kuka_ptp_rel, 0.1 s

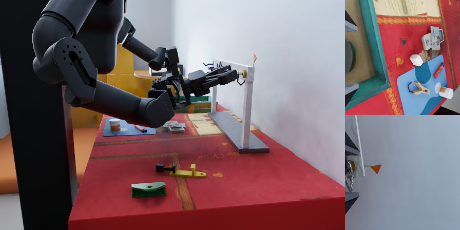R joints 23 -35 24 -105 -12 -45 -41, 368 -260 252, 94 -12 32, -7 -99 -14, 53. L joints -4 68 -29 -74 19 -36 -79, 268 358 89, -21 -70 -68, -96 27 2, 75. Camera 73 -1070 334, 15 96 -24, 99 -15 0

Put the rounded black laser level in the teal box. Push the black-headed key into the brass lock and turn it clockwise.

R: PTP_REL {A1 0.06, A2 -0.08, A3 0.11, A4 -0.25, A5 -0.42, A6 0.04, A7 0.04}
R: GRIP(17.3)
